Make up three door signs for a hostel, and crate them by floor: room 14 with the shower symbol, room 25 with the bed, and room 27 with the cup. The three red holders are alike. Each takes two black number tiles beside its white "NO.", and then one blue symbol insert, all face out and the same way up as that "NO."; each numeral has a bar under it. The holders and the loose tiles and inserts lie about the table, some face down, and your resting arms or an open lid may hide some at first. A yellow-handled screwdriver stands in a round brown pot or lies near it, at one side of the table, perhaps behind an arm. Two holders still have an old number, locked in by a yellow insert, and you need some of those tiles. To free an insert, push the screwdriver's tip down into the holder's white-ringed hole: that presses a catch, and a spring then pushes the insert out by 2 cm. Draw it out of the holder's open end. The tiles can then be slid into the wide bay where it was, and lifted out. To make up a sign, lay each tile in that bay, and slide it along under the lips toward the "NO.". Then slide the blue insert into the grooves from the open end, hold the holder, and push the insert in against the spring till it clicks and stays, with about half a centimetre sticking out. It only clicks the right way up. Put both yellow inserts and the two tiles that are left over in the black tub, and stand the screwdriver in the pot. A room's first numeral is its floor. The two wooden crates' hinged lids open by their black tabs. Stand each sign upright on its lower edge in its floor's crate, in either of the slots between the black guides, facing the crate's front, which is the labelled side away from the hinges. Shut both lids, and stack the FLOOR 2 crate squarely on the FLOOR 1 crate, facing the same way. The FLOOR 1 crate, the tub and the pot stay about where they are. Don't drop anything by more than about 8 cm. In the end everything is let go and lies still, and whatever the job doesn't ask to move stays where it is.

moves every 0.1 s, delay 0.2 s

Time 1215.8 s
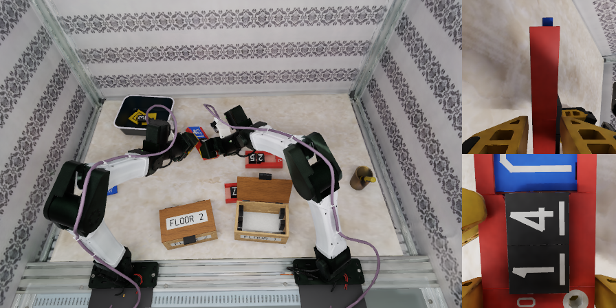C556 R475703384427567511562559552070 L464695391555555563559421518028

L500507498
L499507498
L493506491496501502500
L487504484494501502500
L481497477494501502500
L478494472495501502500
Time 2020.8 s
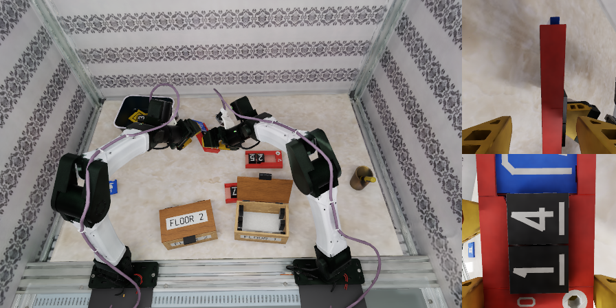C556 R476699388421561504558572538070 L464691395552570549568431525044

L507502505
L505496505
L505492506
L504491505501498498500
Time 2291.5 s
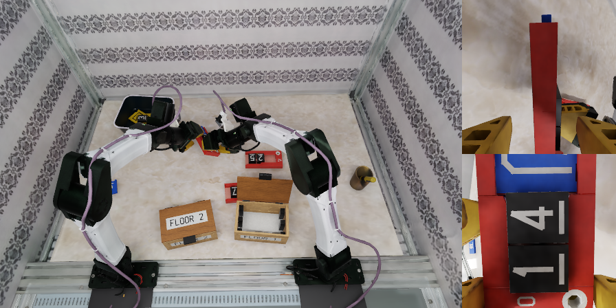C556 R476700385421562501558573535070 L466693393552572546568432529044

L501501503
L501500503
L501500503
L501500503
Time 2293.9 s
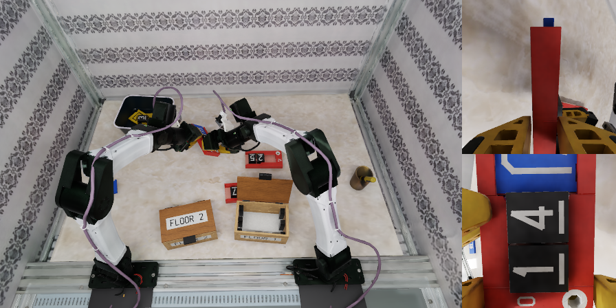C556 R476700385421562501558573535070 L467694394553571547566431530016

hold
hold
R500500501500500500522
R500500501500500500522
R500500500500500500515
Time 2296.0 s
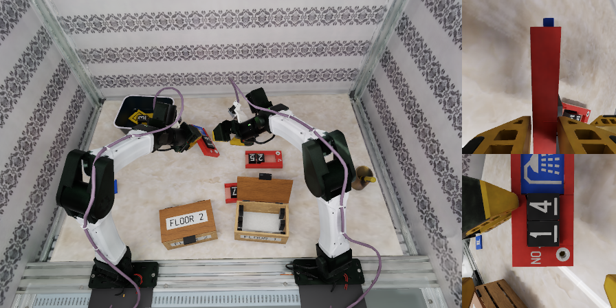C556 R487690387421561504558573537090 L466695394552572547566432531016

R496517491495500497500 L499498499
R495517491495500497500 L499498499
R495515493495500498500 L499498499
R497514495496500498500
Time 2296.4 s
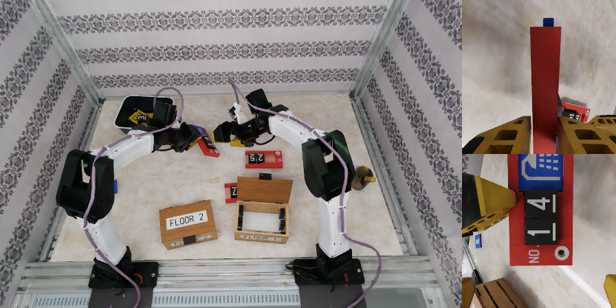C556 R487691386421561503558573536090 L466695394552571547566432531016

R498514496496501498500
R499514496496501497500 L499502499
R499514495495501497500 L499502499
R499513496496500497500 L499502499
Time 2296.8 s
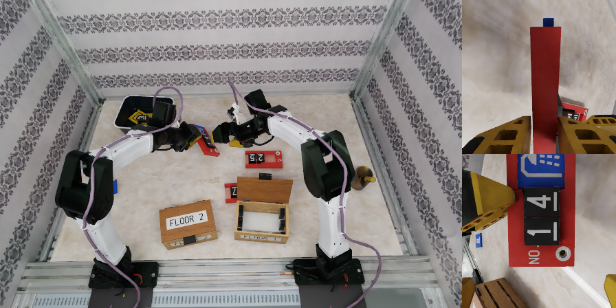C556 R486691385421561503558573536090 L466694394552571547566431530016

R500513497496500497500 L499502499
R501513498497501497500 L499502500
R502512499497501497500 L499502499
R502512499497501498500 L499502499
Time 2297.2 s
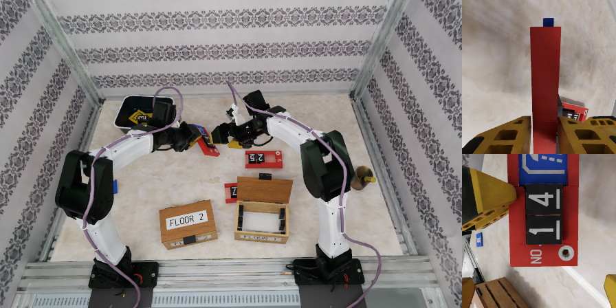C556 R486691385421561502558573536090 L466694394552571547566431530016

R501510499498500498500 L500502499
R501507499 L500502499
R501504499 L499502499
L499502499
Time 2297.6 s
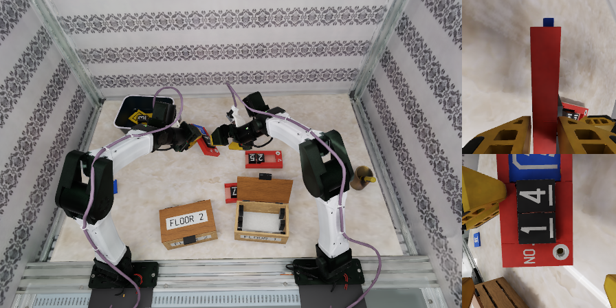C556 R486693384422562501559573534090 L466694394552571547566431530016

L499502499
L500502499
R493501502501500501500 L500502499
R485503506502500502500
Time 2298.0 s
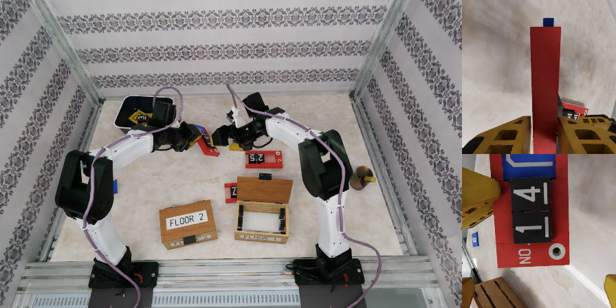C556 R486694384422563501560573534090 L466694394552571547566431530016

R480506506502500502500
R479506508503500503500
R481500511505500503500
R484495513506501504500
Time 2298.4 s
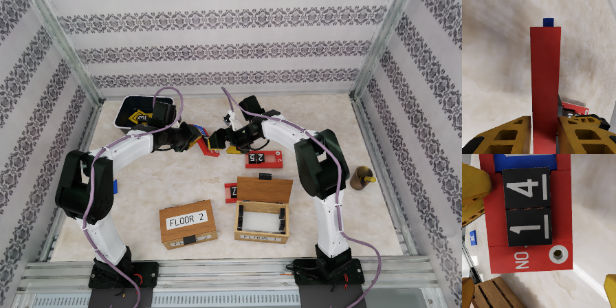C556 R483698382423564498560573532090 L466694394552571547566431530016

R487491514506501504500
R488490514506501504500
R488491513506501504500
R487491512506501504500
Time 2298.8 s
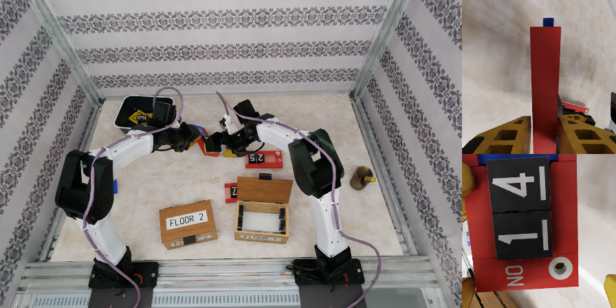C556 R480701382423564497560573532090 L466694394552571547566431530016

R486492512506500504500
R487491512506500504500
R490491512506501503500
R492487513506501504500
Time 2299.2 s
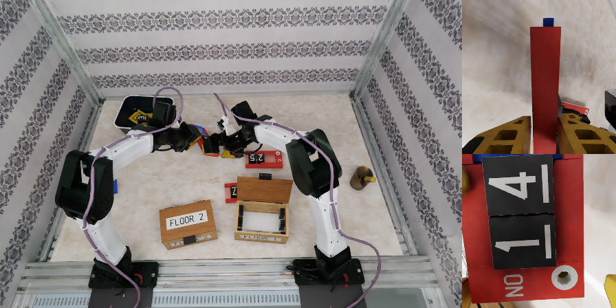C556 R478703381424564496560573532090 L466694394552571547566431530016

R492485514506501504500
R493485514506501504500
R493485513506501504500
R494487511505501504500
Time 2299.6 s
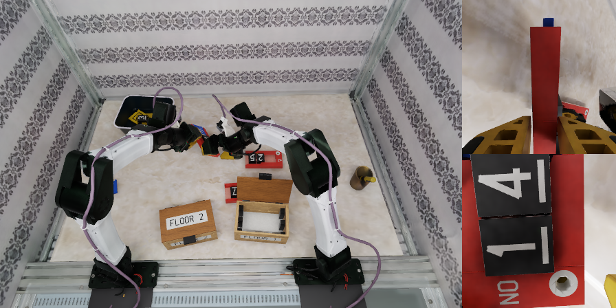C556 R477703382424564497560573532090 L466694394552571547566431530016

R496492507504501502500
R498495504
R499497502
R500498501
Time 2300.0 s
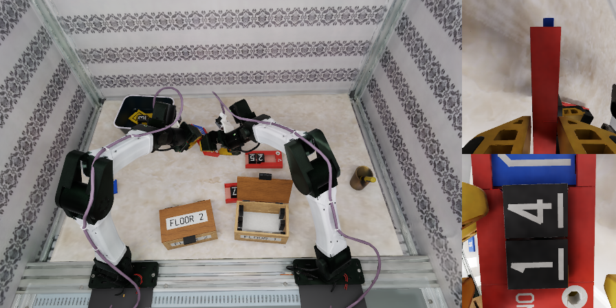C556 R476701384422562500559573535090 L466694394552571547566431530016

R500498500
hold
hold
R500499500500499500469
R500499500500499500469
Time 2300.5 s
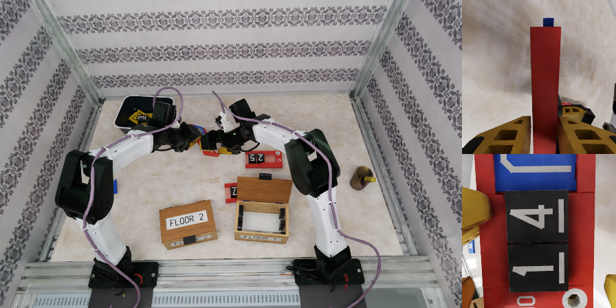C556 R476701385422562501559573535090 L466694394552571547566431530016

R500499499500499500484
R500500499499499501491
R500499499500499501490
R500499499500499501490
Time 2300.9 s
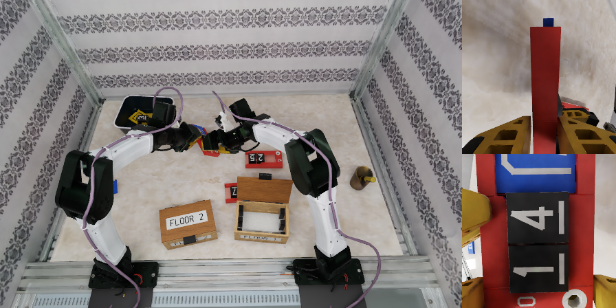C556 R476701385422562501559573535070 L466694394552571547566431530016

hold
hold
L500501500499500501522
L500501500499500501522
L500500500500500500517
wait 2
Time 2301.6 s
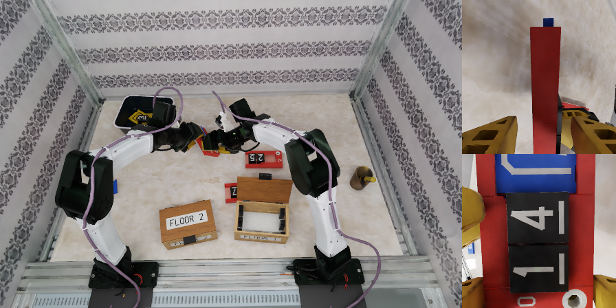C556 R476701385422562501559573535070 L466694394552571547566431530036

hold
L493498493498500501500
L487495487496500502500
L481485481496500502500
L478479478497500501500
L477479479
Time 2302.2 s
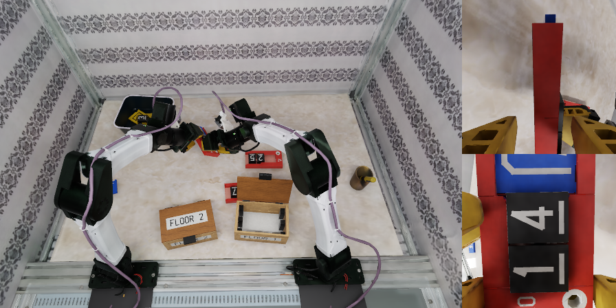C556 R476700385421562500558573536070 L465693392552572546567432531037

L483488482497501501500
L487496486497500501508
L490500490497500501508
L489497494499499501500
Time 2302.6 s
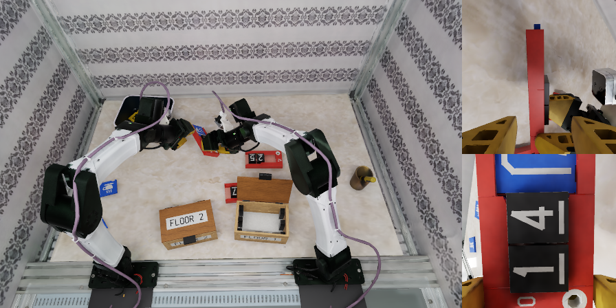C556 R476700385421562500558573536070 L460684389552571548566431530038

L491498495
L496502496
L500506497
L502509499
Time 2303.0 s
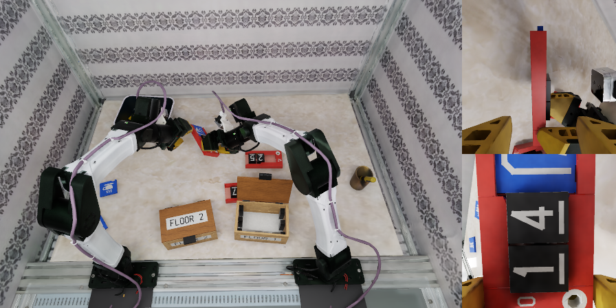C556 R476700385421562500558573536070 L458682389551571549566431531044

L503511500
L504513501
L504514502
L504514502
L503514502
L502514501
L502515501
